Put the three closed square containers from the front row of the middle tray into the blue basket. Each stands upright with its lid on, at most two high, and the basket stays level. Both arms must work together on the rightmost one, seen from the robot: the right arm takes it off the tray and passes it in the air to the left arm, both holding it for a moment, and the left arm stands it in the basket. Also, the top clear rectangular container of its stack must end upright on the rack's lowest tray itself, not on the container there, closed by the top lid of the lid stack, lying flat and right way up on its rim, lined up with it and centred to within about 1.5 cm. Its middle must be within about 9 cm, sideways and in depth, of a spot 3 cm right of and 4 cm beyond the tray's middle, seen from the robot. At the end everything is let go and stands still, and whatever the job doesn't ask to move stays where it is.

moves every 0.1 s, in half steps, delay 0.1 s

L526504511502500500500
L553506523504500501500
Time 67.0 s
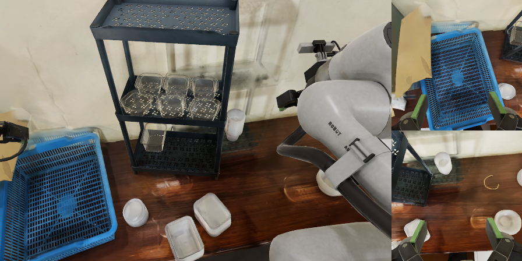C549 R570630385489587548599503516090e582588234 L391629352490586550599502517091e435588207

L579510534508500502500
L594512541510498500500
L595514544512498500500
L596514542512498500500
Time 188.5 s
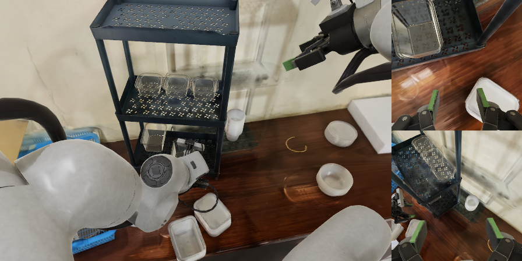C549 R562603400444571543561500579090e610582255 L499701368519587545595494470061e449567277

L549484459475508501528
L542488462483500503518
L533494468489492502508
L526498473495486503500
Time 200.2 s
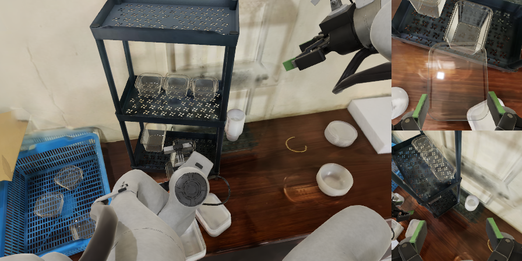C549 R562603400444571543561500579090e610582255 L491699367489583555597496525089e468579247

L486500518502534502490
L490500520502532502490
L494500519502528502490
L500504518502528502490
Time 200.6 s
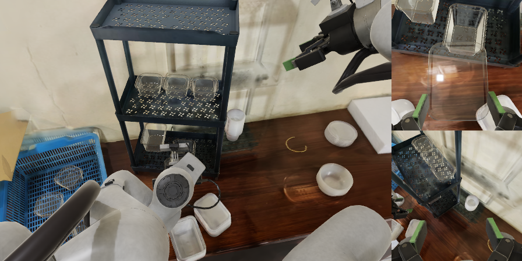C549 R562603400444571543561500579090e610582255 L488699369497582557600498509089e465575254

L504506519502532502490
L507506518502526500490
L505502515502518500490
L508500512502512500490
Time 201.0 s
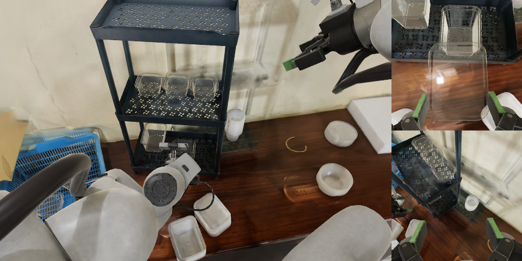C549 R562603400444571543561500579090e610582255 L487700370502582557600498499089e462572261

L509498508502508502490
L509498508504508503490
L506496509504506503490
L504496511504504503490
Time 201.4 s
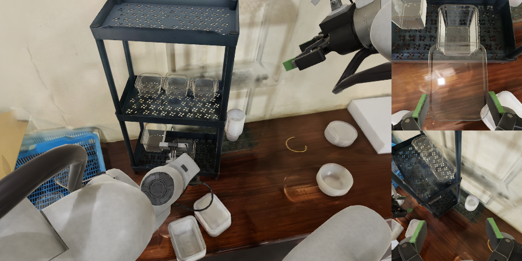C549 R562603400444571543561500579090e610582255 L487700370505582557600497495089e461571263

L500496510
L500496508
L503496507
L503498507
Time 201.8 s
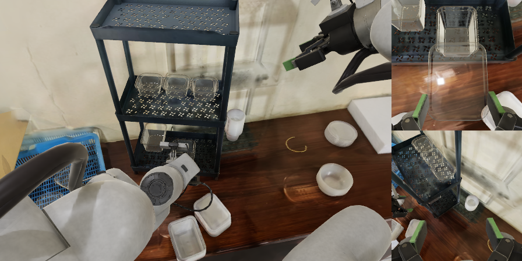C549 R562603400444571543561500579090e610582255 L487700371505582557600498494089e461572264

L501498504
L499498504
hold
hold
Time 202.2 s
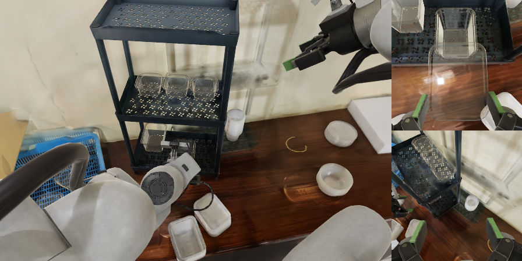C549 R562603400444571543561500579090e610582255 L488700372505582557600498494089e461572264

hold
hold
hold
hold
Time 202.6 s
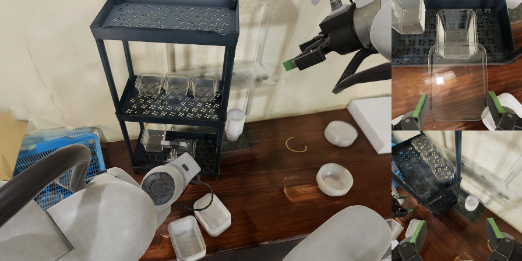C549 R562603400444571543561500579090e610582255 L488700372505581558600499493089e462572263

hold
L502504500
L501508504
L503510507
L502512511498498500490
L501512515
L501514516496498499490
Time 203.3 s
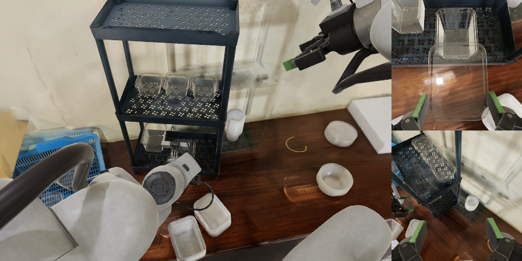C549 R562603400444571543561500579090e610582255 L488701372505582558600499494089e463572264

L502516519
L504516519
L506516520
L506516520496498499490
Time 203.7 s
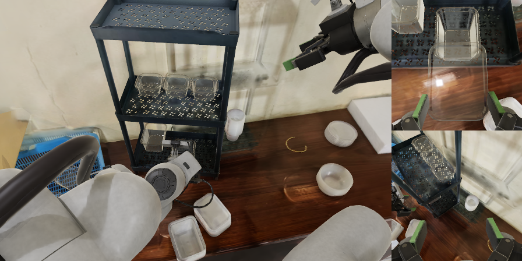C549 R562603400444571543561500579090e610582255 L488703375504583556600499494089e464573268

L505512524
L507508528
L506504532
L507502534
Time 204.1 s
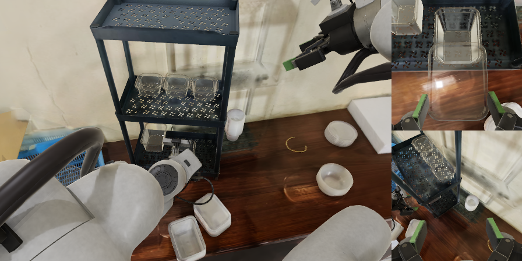C549 R562603400444571543561500579090e610582255 L488705377504583555600499494089e465574272

L507502536
L507500536
L507500536
L509500538
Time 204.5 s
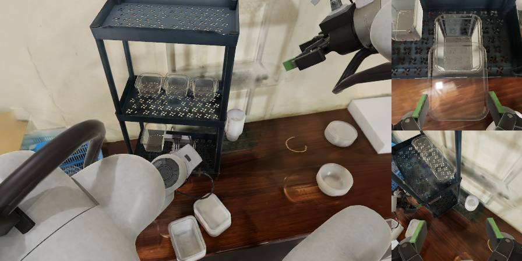C549 R562603400444571543561500579090e610582255 L488705382503583555600500495089e465575276

L509500538
L509498538
L508498540
L510496541
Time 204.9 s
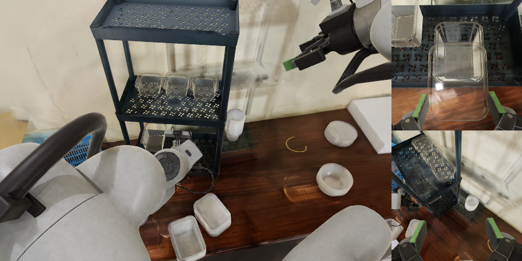C549 R562603400444571543561500579090e610582255 L488706386503583555600500495089e466576280

L510496543
L510496543
L510496543
L511496539
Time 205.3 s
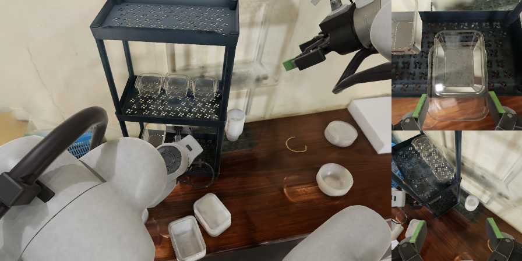C549 R562603400444571543561500579090e610582255 L489706391503584555600500495089e466577283

L509494535
L510496531
L511498529
L509496524
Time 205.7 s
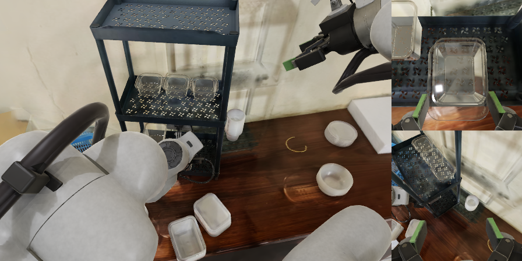C549 R562603400444571543561500579090e610582255 L489707394503584555600500495089e466578286

L508500522
L508502520
L509500516
L509496516
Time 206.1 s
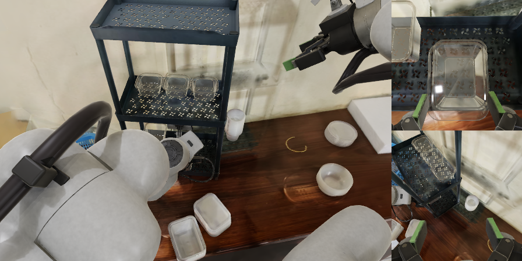C549 R562603400444571543561500579090e610582255 L489708396502584554600500495089e467579288

L508494512
L508494512
L508494510
L508492510
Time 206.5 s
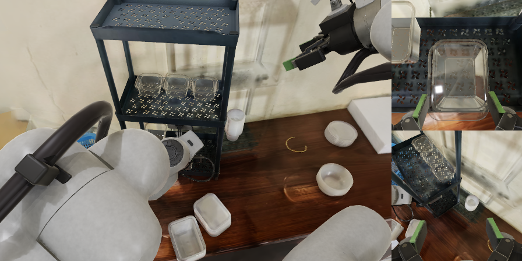C549 R562603400444571543561500579090e610582255 L489709396503584554600500495089e467579289

L506494509
L505494507
L503494505
L502494502
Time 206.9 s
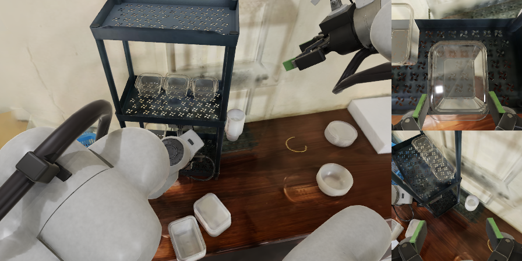C549 R562603400444571543561500579090e610582255 L490708397503584555600500495089e467579289

L502496500
L502496500
hold
hold
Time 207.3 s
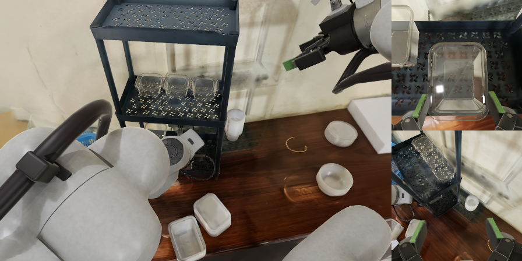C549 R562603400444571543561500579090e610582255 L490708398504583555600499495089e467579289

hold
L498494500504500499490
L498490500506500499490
L498492502
L496496499
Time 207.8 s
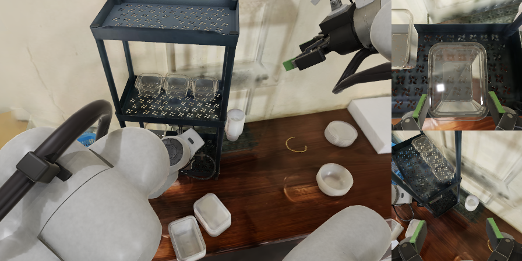C549 R562603400444571543561500579090e610582255 L491707398505583556600498495089e467579289

L496500499
L496500501504500501490
L496500501
L496500501
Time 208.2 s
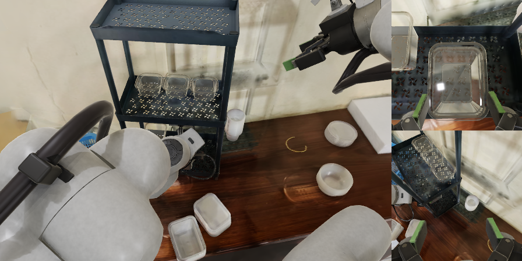C549 R562603400444571543561500579090e610582255 L491706399505582557600498494089e467579289

L494504499
L494504499
L494506499
L494506499
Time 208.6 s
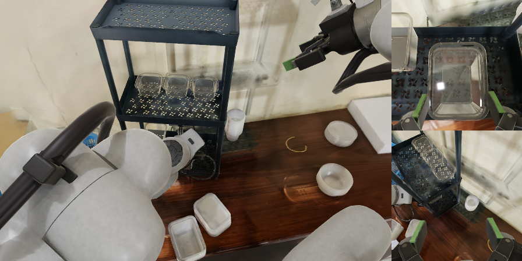C549 R562603400444571543561500579090e610582255 L491707399505581558600498494089e468580289

L494504499
L496504497
L496502497500498500514
L496502497
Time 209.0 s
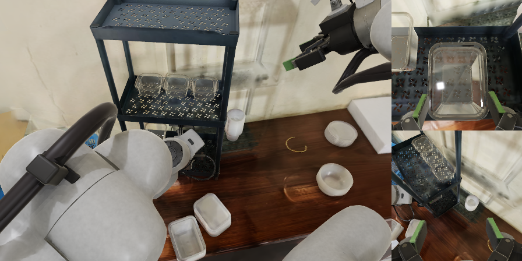C549 R562603400444571543561500579090e610582255 L491707399505581558600498494089e468580289

L496502497
L496502497
hold
hold
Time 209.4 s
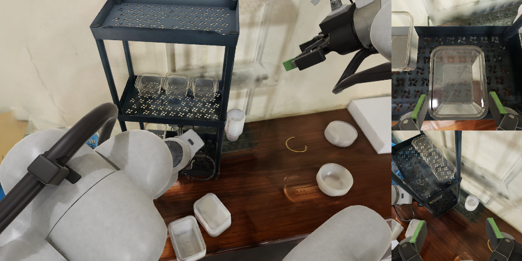C549 R562603400444571543561500579090e610582255 L491707399505581558600498494091e468580289

hold
hold
hold
hold
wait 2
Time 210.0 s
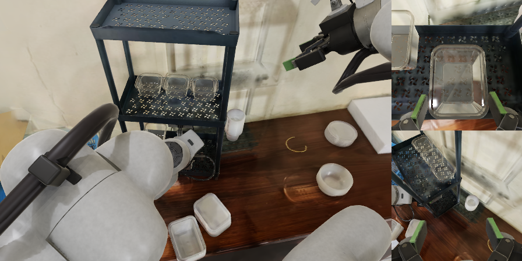C549 R562603400444571543561500579090e610582255 L491708399504581558600498495091e469580289

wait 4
L500496498
L501492496
L499488494
L500486490
L498488477
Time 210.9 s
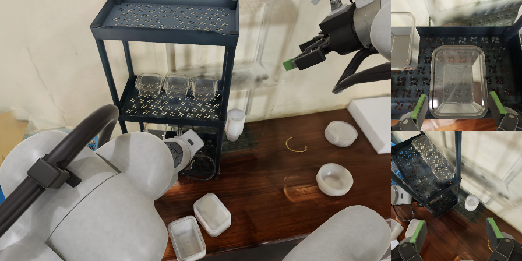C549 R562603400444571543561500579090e610582255 L490707399504581559600498495091e469580288

L498490467
L497492456
L497492453
L497490446
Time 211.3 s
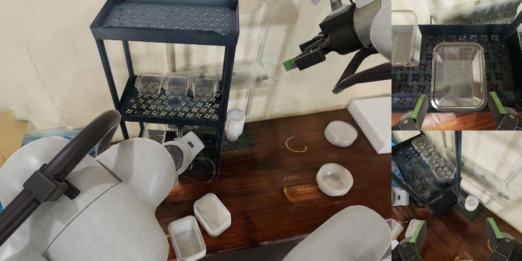C549 R562603400444571543561500579090e610582255 L490706396503580559600499495091e470580284

L495490444
L496490438
L495490434
L496490430
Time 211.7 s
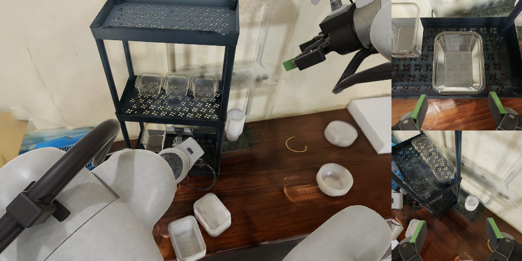C549 R562603400444571543561500579090e610582255 L490704390503580560600500495091e470578279

L496492430
L495490434
L496490440
L494486448494502499500
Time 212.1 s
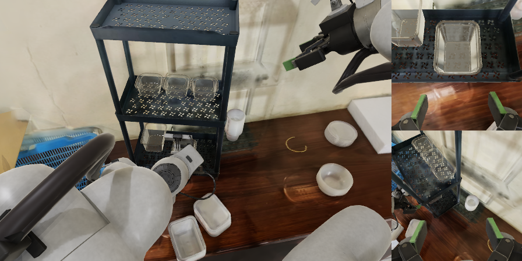C549 R562603400444571543561500579090e610582255 L489702381503580560600499496091e468576270

L495486452494502499500
L495486454492502500500
L495490454492502500500
L495492454489502502500
